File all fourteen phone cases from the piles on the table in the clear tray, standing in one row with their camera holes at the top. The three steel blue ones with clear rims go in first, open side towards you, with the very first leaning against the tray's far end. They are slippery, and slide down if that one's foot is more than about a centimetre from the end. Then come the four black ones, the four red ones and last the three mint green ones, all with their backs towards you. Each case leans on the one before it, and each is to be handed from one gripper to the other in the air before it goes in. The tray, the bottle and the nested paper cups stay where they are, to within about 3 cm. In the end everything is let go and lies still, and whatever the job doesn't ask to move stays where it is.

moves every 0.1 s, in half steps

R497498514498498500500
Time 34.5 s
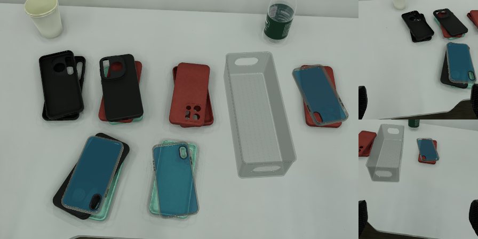C560 R569615269500552586600492505100 L423616280514555582599498485100

R494496531494496498500
R493492561490492499500
R493490587488490497500
R497494607486490499500
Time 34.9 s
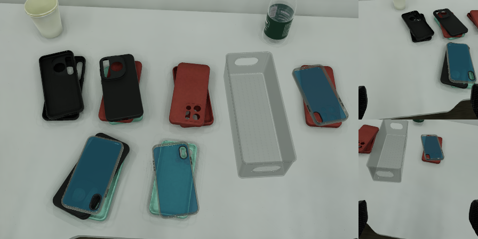C560 R568615279496559581599492510100 L423616280514555582599498485100

R500496618486490499500
R506496626488494499500
R513498629490496497500
R519508631490498497500
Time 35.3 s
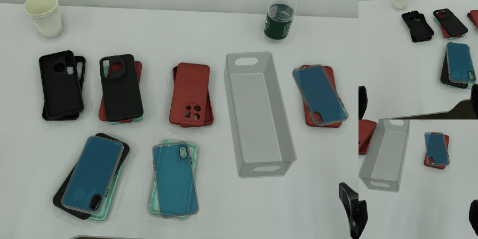C560 R569617298494567574599493515100 L423616280514555582599498485100

R519518631488498497500
R523528629486498499500
R526536626486500499500
R528544624486500499500
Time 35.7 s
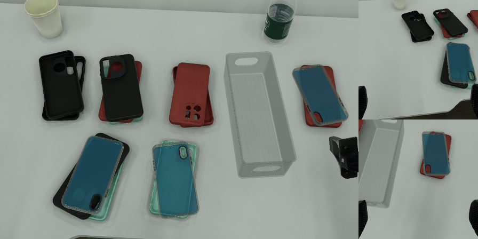C560 R571622315493574566598494517100 L423616280514555582599498485100

R528550622486500499500
R528554620486500499500
R528556618486500499500
R527562614486500499500
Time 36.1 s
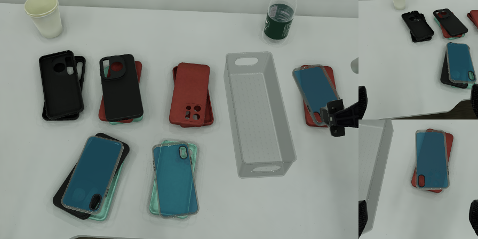C560 R575635336492583556598496519100 L423616280514555582599498485100

R525566610486498499500
R524564598486498501500
R523560586486498501500
R517548561488498501500
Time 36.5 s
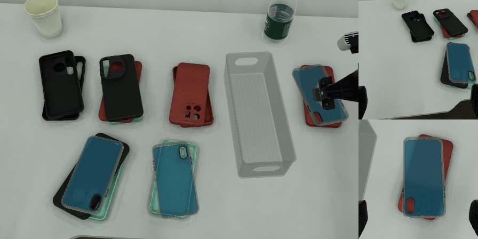C560 R578645352491587549598499520100 L423616280514555582599498485100

R514538543490498501500
R510522523494498500500
R509510511
R508504505
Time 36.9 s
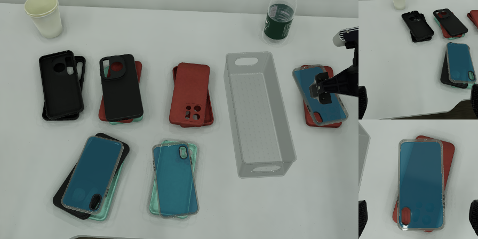C560 R579649356490588546598500521100 L423616280514555582599498485100

R506502503
R506502503
R504502502
hold
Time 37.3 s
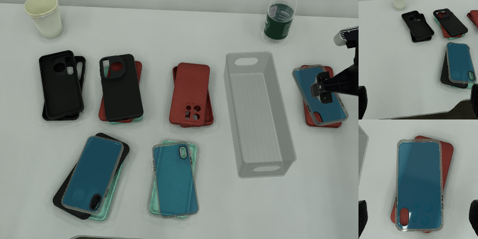C560 R580649357490588546598500521100 L423616280514555582599498485100

hold
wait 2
R500518504
R499536510
R499554516
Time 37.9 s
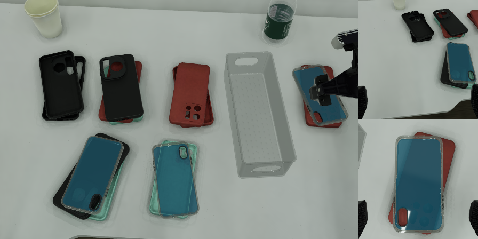C560 R580653357490589545598500522100 L423616280514555582599498485100

R499558518
R497552516
R495540512
R495534508
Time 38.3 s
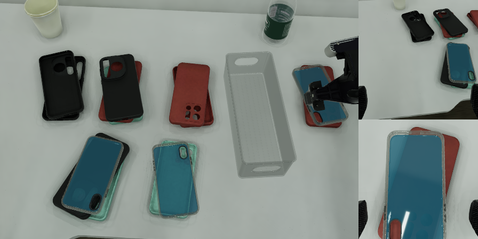C560 R580661360490589545598500522100 L423616280514555582599498485100

R492530505
R492526505
R492524503
R494520502
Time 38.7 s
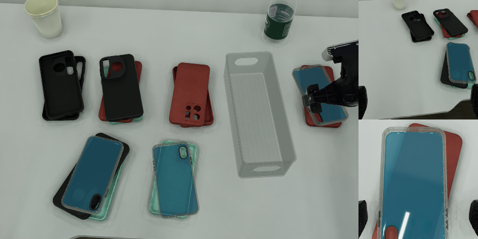C560 R581664361490588546598500521100 L423616280514555582599498485100

R494520502
R494520502502502500500
R494520502
R494514500
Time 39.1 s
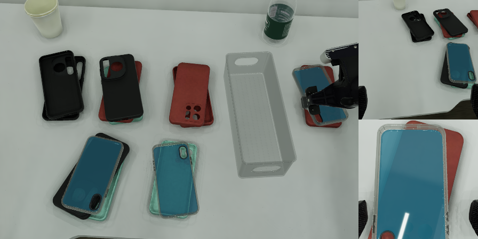C560 R581667361491588546598499521100 L423616280514555582599498485100

R492510499
R492506497
R492506497
R492506497
R492506497
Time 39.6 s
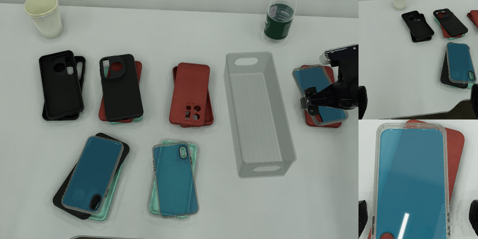C560 R581668361491588546598499521100 L423616280514555582599498485100

R494504497
R496502498
hold
hold
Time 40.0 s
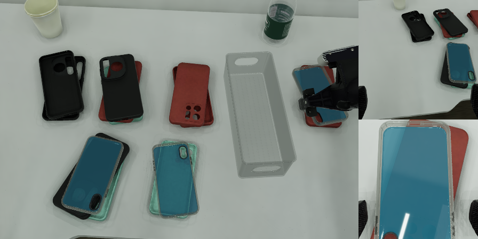C560 R580668361491588546598499520100 L423616280514555582599498485100

hold
hold
R500500500500500500464
R500500500500500500464
R500500500500500500478
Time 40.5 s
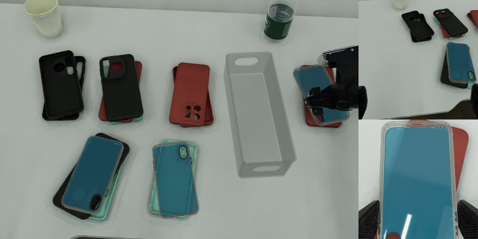C560 R580668361491588546598499520074 L423616280514555582599498485100

R500500500500500500491
R500500500500500500491
R500500500500500500491
R500482502 L505496510498500494500
R498464502 L507492517493500489500
R496434502 L519486537488498477500
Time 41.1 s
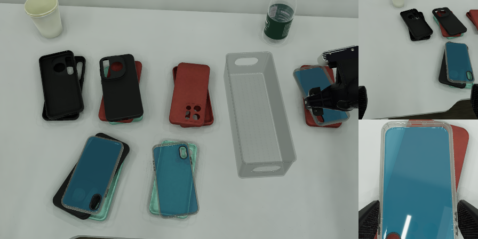C560 R580667360491589545598500520074 L423617281516557581599494485100

R496402504 L528478552483496467500
R470388496502492496490 L544474569479492460500
R445390486499488492490 L557472578474492454500
R415406469497482486490 L571478583470490454500
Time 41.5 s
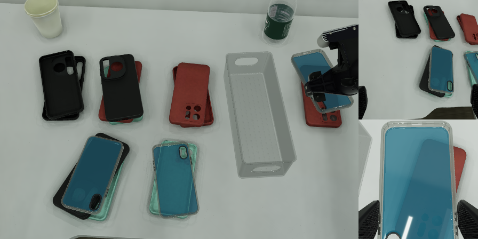C560 R574652359491589544597498525074 L430615291526564572596472491100

R400420460496480480490 L583482582468488454500
R394430450500478476490 L588486575469486460500
R393438445502478474490 L594486569471486460500
R395448438508480471490 L594490567471484466500
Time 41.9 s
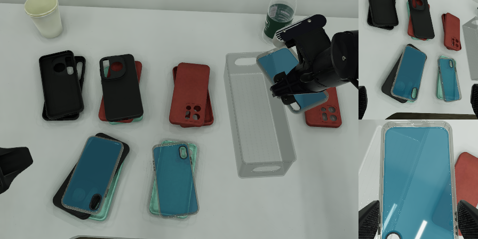C560 R554642352496590544591485539074 L444614303535571561587452505100

R394456436512480469490 L598496564469484470500
R393460441522478470490 L603500562466482473500
R391462447528478472490 L603502560464480473500
R390464451532476479490 L601498562464476475500
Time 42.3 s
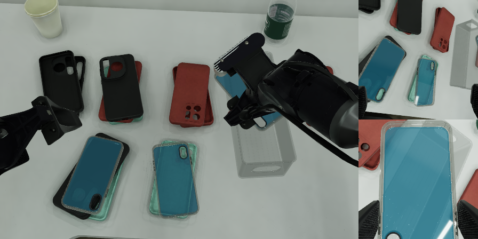C560 R535637341503585552580466550074 L459615313539577550579444525100

R384464455537472485490 L600496564462476477500
R382466453538470493490 L598498564462474479500
R380468452538466499490 L593502561460474479500
R392470453533468505490 L587516555462478483500
